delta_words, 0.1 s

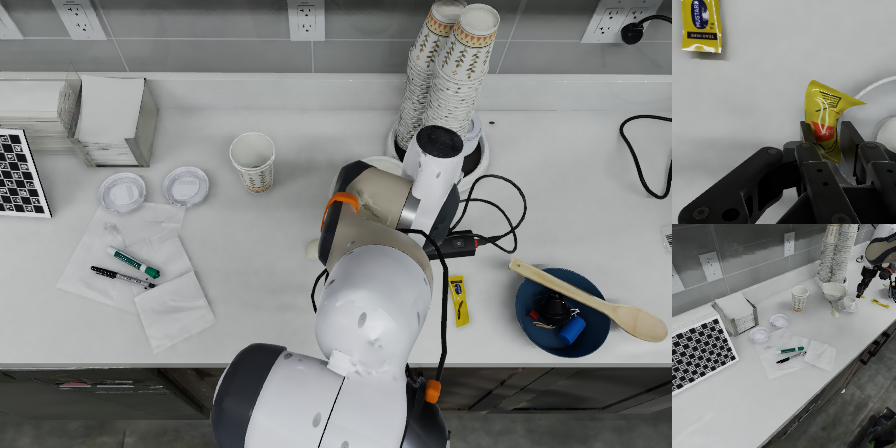R 151 1013 470, -1 100 -2, -99 -1 -12, 24. Camera 1075, 1 89 46, 100 -1 0

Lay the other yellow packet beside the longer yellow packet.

R right 22 up 1 near 34 tipaway 2 cw 1 tipright 1 close 24
